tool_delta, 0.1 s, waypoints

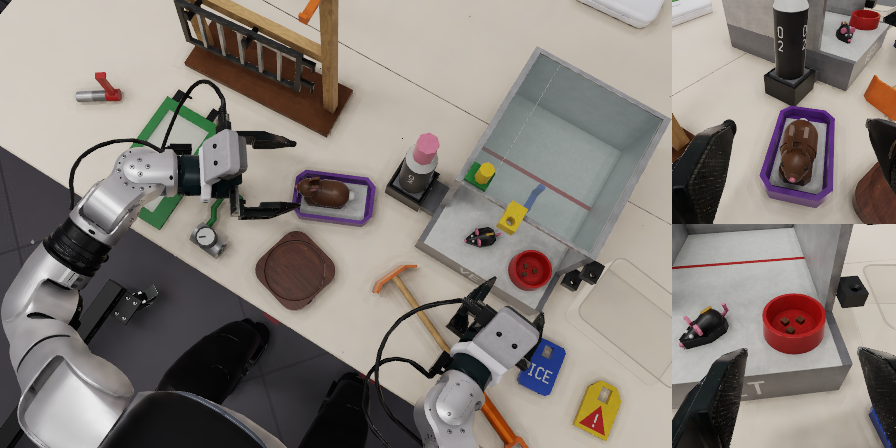R 219 768 87, 59 34 73, 78 1 -63, 66. L -59 745 244, 96 26 9, 10 0 -100, 77. Camera 849, 0 97 24, 100 0 0

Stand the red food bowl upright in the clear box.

R501494504495501502501 L500500500500500500499
